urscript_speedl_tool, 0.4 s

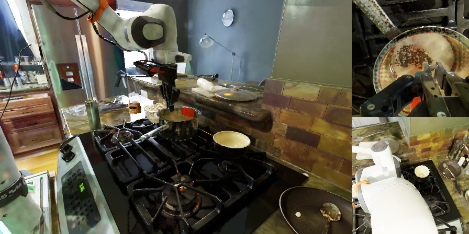R -24 220 667, 5 100 3, -47 0 88, 14. Camera 394, 0 36 93, 100 1 0

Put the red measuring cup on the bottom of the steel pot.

speedl(in_tool([0.005, 0.000, 0.064, 0.00, 0.00, 0.00]), a=5)
rq_move(254)
